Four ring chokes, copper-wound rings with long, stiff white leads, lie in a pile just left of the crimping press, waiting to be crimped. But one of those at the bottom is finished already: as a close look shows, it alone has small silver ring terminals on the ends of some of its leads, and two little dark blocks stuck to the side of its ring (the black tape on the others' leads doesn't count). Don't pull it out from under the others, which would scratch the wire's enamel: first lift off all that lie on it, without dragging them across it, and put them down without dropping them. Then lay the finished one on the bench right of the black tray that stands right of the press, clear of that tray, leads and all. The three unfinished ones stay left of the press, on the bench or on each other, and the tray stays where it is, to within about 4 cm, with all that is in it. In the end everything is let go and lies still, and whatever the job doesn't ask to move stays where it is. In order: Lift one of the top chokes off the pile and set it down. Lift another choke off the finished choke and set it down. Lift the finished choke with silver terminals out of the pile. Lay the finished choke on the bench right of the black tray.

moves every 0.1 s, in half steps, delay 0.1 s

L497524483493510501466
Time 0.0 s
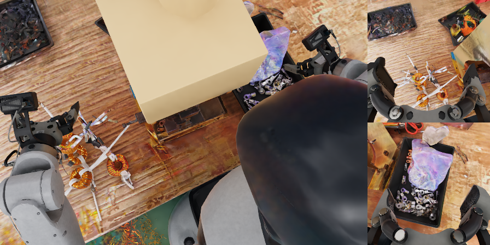C579 R584739351448561560577503564121e627724239 L418698299484557581598502519121e448709188

L497550465486520502466
L491556460482518500478e485462444
L491556460482518500495e478452440
L491560455480520504500
L491556458482518500500
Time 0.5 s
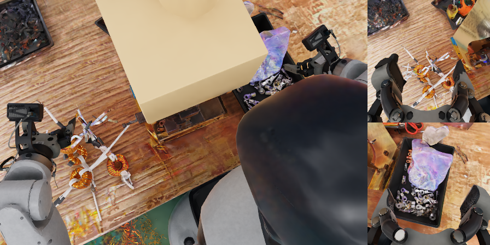C579 R584739351448561560577503564121e627724239 L418709291496566575600505501087e445703179

L492554461482518500500e486460464
L491558458482520500500e482454464
L493558459484520501500
L491556458484518501500
L494558457481520502500e482462482
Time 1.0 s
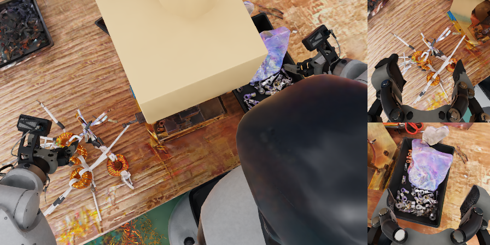C579 R584739351448561560577503564121e627724239 L416723281508576564598505482087e443696172

L494554462482518500500e478456485
L495556460482520500500
L494560457481522502500
L494556462484518501500
L494554462484518501500e479466501
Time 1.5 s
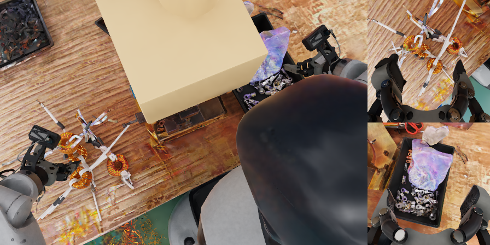C579 R584739351448561560577503564121e627724239 L415738270518586548592502461087e438688170

L494558457481522502500e476458504
L492556456481520502500
L495550464484516501500
L495540473487516500500
L494534475488514501500e464424514
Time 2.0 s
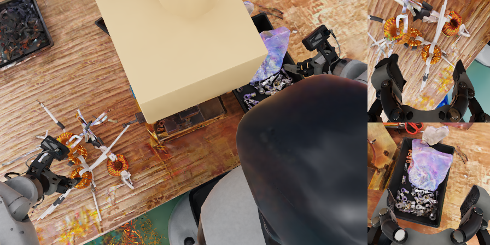C579 R584739351448561560577503564121e627724239 L414750262524591534585497447087e434682172

L492530471488512503500
L495524478490508502500
L498516486495506502500
L498512490497506501500e491476509
L498510490496504500500e490478511
